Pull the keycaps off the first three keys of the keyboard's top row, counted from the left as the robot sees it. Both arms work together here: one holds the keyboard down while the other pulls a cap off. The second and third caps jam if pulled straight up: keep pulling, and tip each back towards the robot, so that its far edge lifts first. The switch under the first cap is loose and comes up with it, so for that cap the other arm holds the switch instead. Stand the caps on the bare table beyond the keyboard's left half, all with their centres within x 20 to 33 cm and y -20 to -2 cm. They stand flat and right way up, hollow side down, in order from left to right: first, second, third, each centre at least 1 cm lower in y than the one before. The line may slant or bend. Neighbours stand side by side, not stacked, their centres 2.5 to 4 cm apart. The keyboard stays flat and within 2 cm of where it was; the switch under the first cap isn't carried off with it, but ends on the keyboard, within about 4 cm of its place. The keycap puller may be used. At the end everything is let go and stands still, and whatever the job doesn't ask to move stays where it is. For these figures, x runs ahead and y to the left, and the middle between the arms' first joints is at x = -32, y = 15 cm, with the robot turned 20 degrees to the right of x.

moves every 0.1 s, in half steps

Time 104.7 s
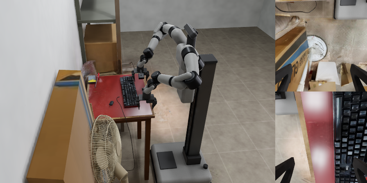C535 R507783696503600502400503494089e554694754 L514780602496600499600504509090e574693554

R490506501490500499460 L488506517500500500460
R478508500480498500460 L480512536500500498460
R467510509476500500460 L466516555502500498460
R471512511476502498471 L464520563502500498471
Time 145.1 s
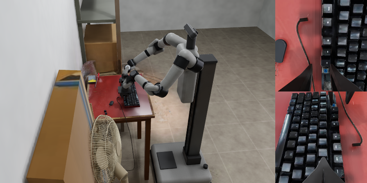C535 R478807697510563423401499486000e546727747 L474804669488596524599509513027e537738598

R513526507 L510502503
R513526507 L506502501
R513526507
R513526507
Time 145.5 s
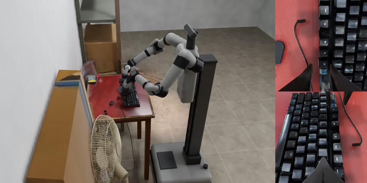C535 R478807697510563423401499486000e546727747 L475804669489596524599508513027e537738598

R513526507
R513526507
R513526507
R513526507
R513526507 L500508500
R513526507 L502514498500500498500
R513526507 L502518496
R513526507 L498520496
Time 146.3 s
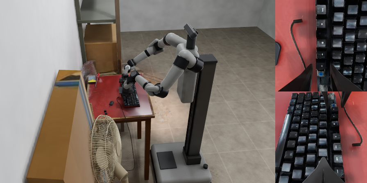C535 R478807697510563423401499486000e546727747 L476806669490596524599507513027e537739598

R513526507 L498520496
R513526507 L498518498
R515526508 L496512500
R513526507 L498514498
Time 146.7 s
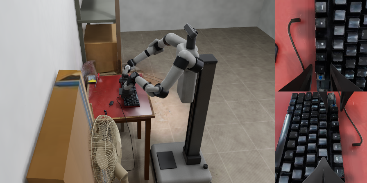C535 R478807697510563423401499486000e546727747 L475809670489596524599508513027e538740599

R513526507 L500510496
R513526507 L500508496
R513526507 L500508496500498498474
R513526507 L500506498500498498474
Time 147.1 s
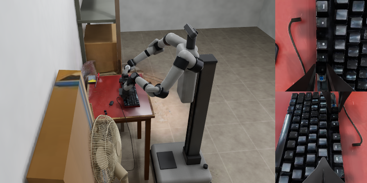C535 R478807697510563423401499486000e546727747 L475809669488596524599509513017e538741599

R513526507 L500506496500500498485
R513526507 L500506498500500498485
R513526507 L500506496500500498485
R513526507 L500500498500500502490
R513526507 L500496498499500506490
R513526507 L498492500498500516490
R513526507 L498490498496500524490
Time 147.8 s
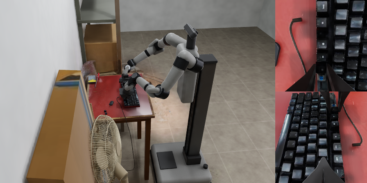C535 R478807697510563423401499486000e546727747 L475809669482596524598515513017e539742598

R513526507 L498490498495500530490
R513526507 L498490498495500534490
R513526507 L498492500494500538490
R513526507 L500492500496500542490
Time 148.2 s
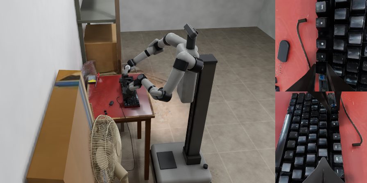C535 R478807697510563423401499486000e546727747 L475808669460589520592538512017e544746595

R513526507 L496488498496500544490
R513526507 L494488497496500542490
R513526507 L494490499494498542490
R513526507 L492488497494498544490
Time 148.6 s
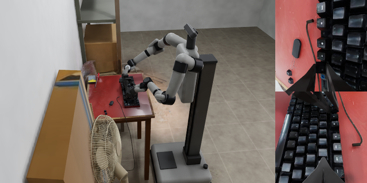C535 R478807697510563423401499486000e546727747 L476808670436575517577563510017e550752595

R513526507 L490486497494500544490
R513526507 L492486499496500542490
R513526507 L492484499496500544490
R513526507 L490484499494500544490
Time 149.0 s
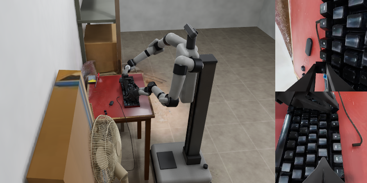C535 R478807697510563423401499486000e546727747 L476807670418555515556582507017e556758596

R513526507 L488478497494500536490
R513526507 L490474497497500526490
R513526507 L490476497498500516490
R513526507 L490480497499500510490
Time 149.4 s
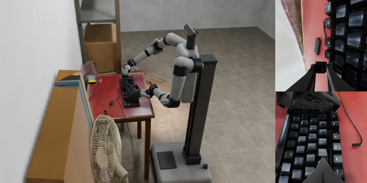C535 R478807697510563423401499486000e546727747 L475805669411544514545589505017e558760597

R513526507 L492488499
R513526507 L492486499
R513526507 L492488499
R513526507 L492488499
R513526507 L494490499
R513526507 L496492500
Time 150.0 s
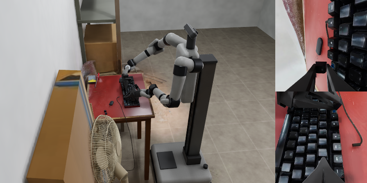C535 R478807697510563423401499486000e546727747 L475804669411543514544590505017e558759597

R513526507 L498494500
R513526507
R513526507
R513526507
R513526507
R510516505 L483492492501500490490
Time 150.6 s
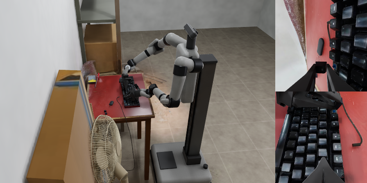C535 R478807697510563423401499486000e546727747 L474804669411543515544589505017e557759597

R504506502 L467484485502500480490
R504490502 L444482474503498470490
R502476502 L435492469503498466490
R500478504 L456498480502500476490
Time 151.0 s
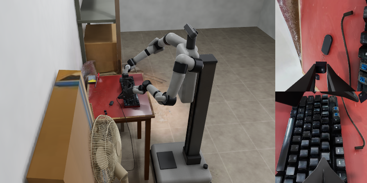C535 R479805696512564424401501486000e546725748 L463799665419557515559580509017e550752594

R497474526502502502540 L457502484502502476490
R508472543502502500540 L454514481503502466490
R508480541502502500540 L456508476501500474490
R512478545502500500540 L449494483502500478490
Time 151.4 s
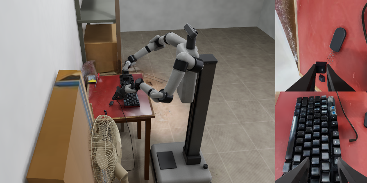C535 R479800702510564424401500487050e548720751 L453799660431570516572569510017e544746594

R515474554502500498527 L449506487505502466490
R513482548502502498512 L460508482503500474490
R510484543 L452496479502500476490
R510480543 L449508485503502466490
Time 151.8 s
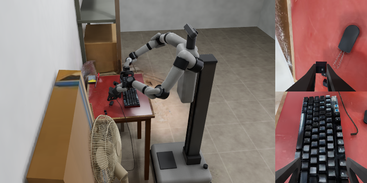C535 R481795709510563423401501487069e550716753 L444800657446582519584553511017e538740597

R509486535 L461508484503500474490
R505492527 L471506491504500478490
R506494521 L480526498505502470490
R504496519 L489542491503500470490
